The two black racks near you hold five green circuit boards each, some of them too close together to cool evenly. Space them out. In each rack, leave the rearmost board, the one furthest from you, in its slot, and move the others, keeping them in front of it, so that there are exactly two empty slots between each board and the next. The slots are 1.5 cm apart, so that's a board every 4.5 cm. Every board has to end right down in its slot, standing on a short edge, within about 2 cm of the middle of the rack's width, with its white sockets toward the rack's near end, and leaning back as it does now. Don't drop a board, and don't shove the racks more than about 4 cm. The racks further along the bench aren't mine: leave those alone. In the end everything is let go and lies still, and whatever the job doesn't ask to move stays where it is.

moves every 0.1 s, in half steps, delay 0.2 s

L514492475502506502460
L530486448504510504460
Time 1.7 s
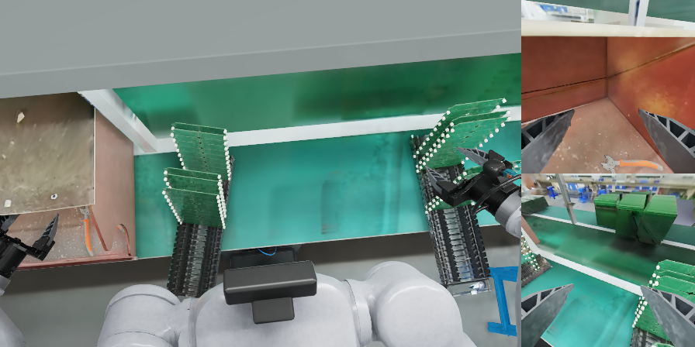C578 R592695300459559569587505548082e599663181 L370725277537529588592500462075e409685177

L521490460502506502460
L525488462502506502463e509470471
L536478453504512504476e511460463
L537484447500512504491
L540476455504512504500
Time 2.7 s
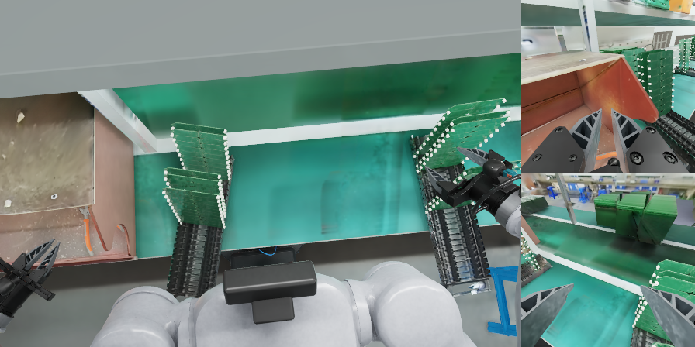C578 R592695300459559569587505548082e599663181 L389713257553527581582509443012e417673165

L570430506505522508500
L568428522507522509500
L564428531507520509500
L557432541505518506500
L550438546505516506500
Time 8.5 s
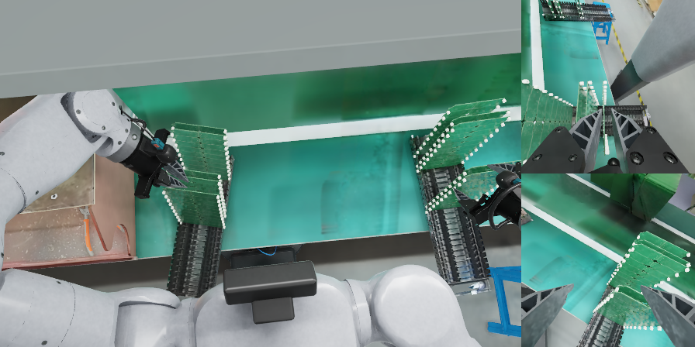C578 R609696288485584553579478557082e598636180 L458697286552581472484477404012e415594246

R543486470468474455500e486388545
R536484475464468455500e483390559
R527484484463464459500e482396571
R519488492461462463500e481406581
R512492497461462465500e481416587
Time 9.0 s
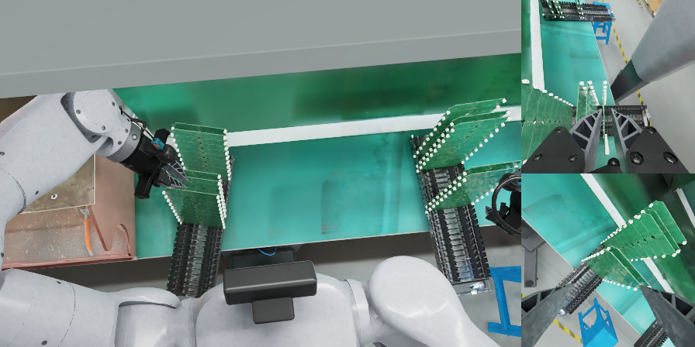C578 R620691282511595528550471582082e595610192 L458697286552581472484477404012e415594246

R506496504461460469500e480428591
R497502506462460473500e480440593
R493508509464462477500e480450593
R489512509465464481500e482462589
R487514509467468485500e485472581
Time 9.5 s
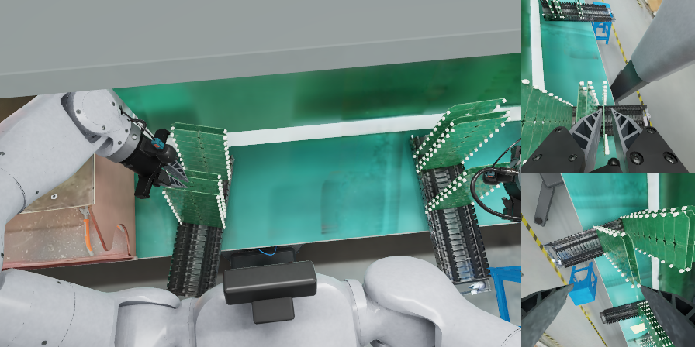C578 R621690284532595505511491599082e590593213 L458697286552581472484477404012e415594246

R487516507473472490500e486480571
R489516507479478492500e487486557
R492512505485484493500e490492543
R494506501490490495500e496496526
R496502498494496499500e497498510
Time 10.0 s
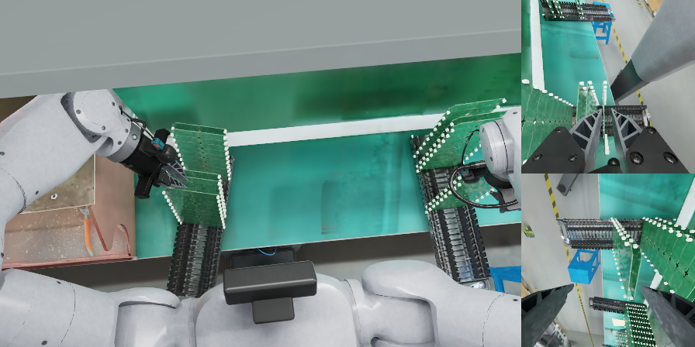C578 R618693286541591493489512599082e587587229 L458697286552581472484477404012e415594246

R498502500
hold
hold
hold
hold
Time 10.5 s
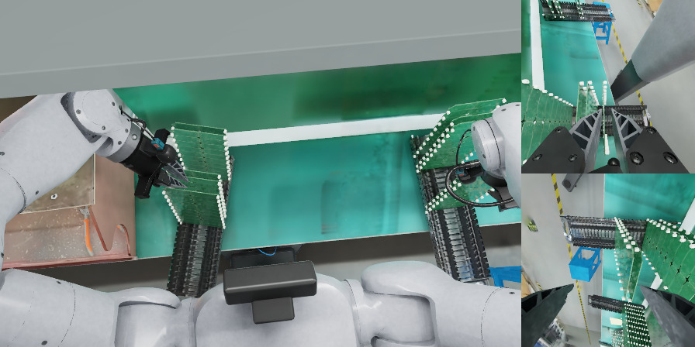C578 R618694286542590492487515598082e587587232 L458697286552581472484477404012e416594246

R509502509498500498460 L502506500
R517502517499498494460 L504514498502498502500
R518504522499498494460 L504516496502498504500
R516506521498498496460 L504514494
R515504517498498496473 L502512496500500504500
R511510511498500496490 L502510496
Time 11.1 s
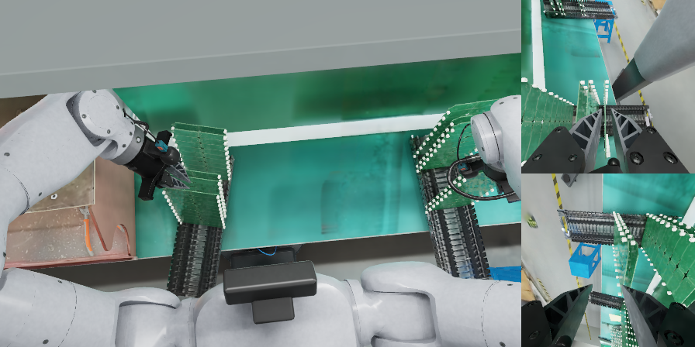C578 R621694290545589491487517598019e588588236 L459699286550582474485478404012e416594246

R509514509 L502506498
R507516509498498498500 L502506498
R507516511 L502506498502500502500
R507514509 L502506498
R507512507500500498500 L502504498
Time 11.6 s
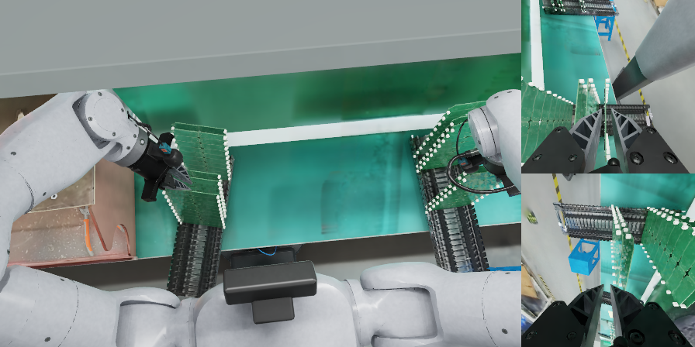C578 R623697292547587490486518597008e589589241 L459701285549583474486478403012e417594247

R505510506
R503510506 L502504498
R503510506498498498500 L502504500
R504508504 L500504498500500502500
R504508504 L500504500
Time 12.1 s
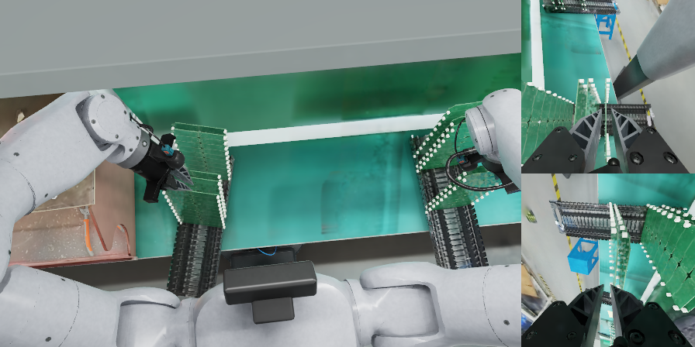C578 R624700294549587490487519597008e590590244 L460702285549583474486478403012e417594247

R506506504
R504506504 L502502500
R504506504
R504506504 L500502498
R504506504500500498500 L500504498
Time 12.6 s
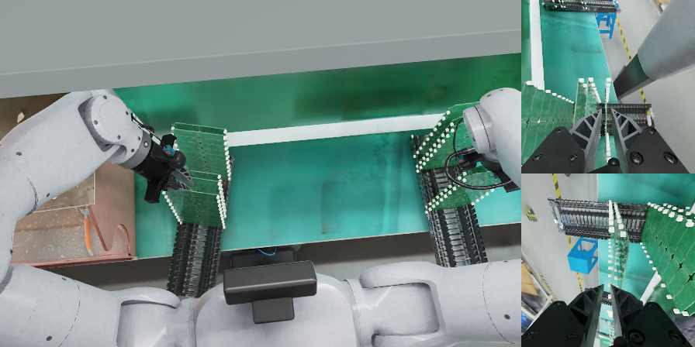C578 R625701294549587489486519597008e591591246 L460703285548584475487478403012e418594248

R503506506
R501506506 L502502498500500502500
R504506504 L502502498
R504506504500498498500 L502502500
R504506504
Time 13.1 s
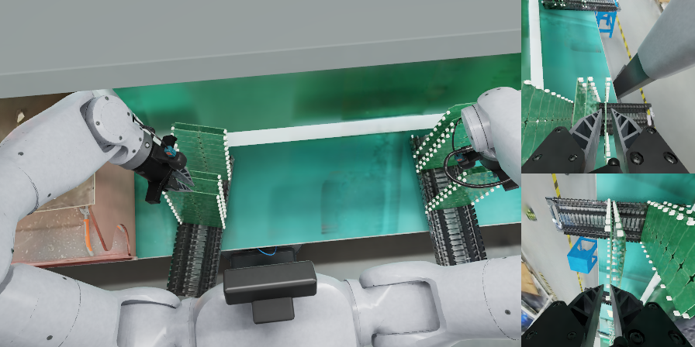C578 R626703295550586489487520597008e591592248 L460703285547584475487478403012e418594248

R502504502
hold
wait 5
R500506500 L500506500
R500510498 L500510498
R500512496 L500510496
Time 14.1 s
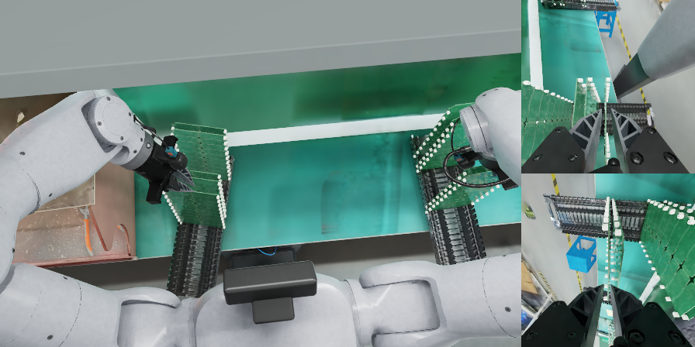C578 R626704296550586490486520597008e592593249 L460704285547584475487478403012e418594248

R500512496 L501510494
R500510496 L499510494
R500510496 L499508494
R500508496 L501508494
R500508496 L501508494
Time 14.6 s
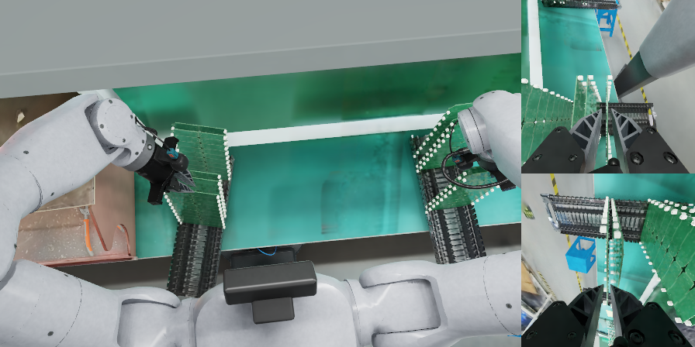C578 R627706296551586490486519597008e592594250 L460706285547585475487479403012e418594250

R500508496 L501506494
R498508496 L500506496
R498508496 L498508496
R498508496 L499508494
R500508496 L501506494
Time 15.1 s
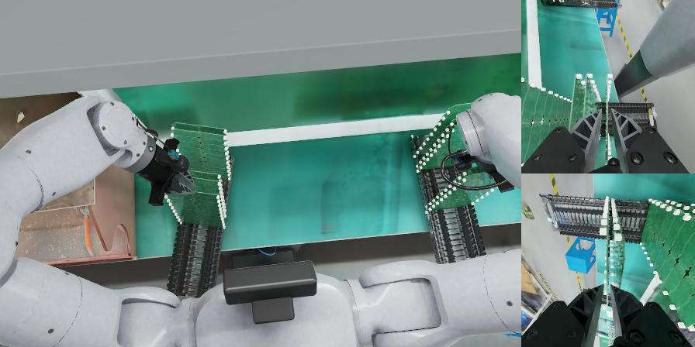C578 R627708295551586490486519597008e593594251 L460708284547585475487479403012e418595250

R500508496 L501506494
R500508496 L500506496
R500506498 L500506496
R498506498 L500506496
R498504498 L500504496
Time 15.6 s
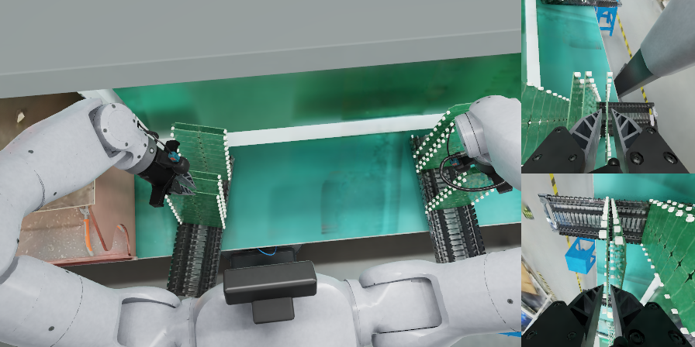C578 R627709295550586490486520597008e593595251 L460709284547585475487478403012e418595251

L500502496
L500500496
hold
hold
hold
hold
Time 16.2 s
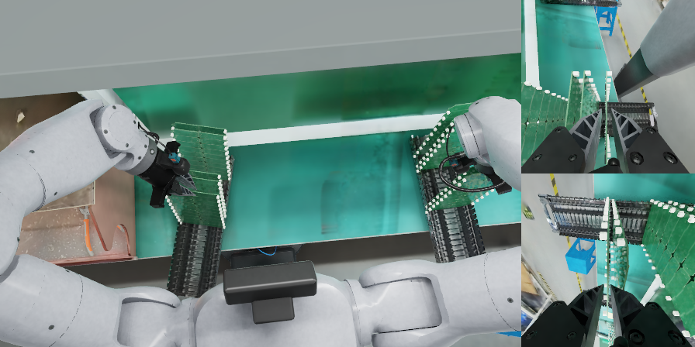C578 R627710295550586490486520597008e594595251 L460709284547584475487478403012e417596251

R500500500498500502492 L500500500502500498489
R500500500498500502492 L500500500502500500489
hold
hold
hold
R500498496502502500498 L498500496
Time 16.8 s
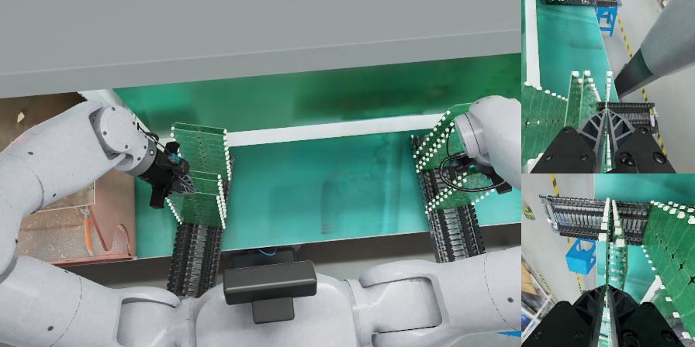C578 R627710295550586489486520597002e594595251 L460709284547585475487479403002e417595250

R501498492 L499498494502500500499
R501486494 L498486496
R500476498 L500476498
R502474498 L500476498
R502478496 L501482494
R502486496 L501490490
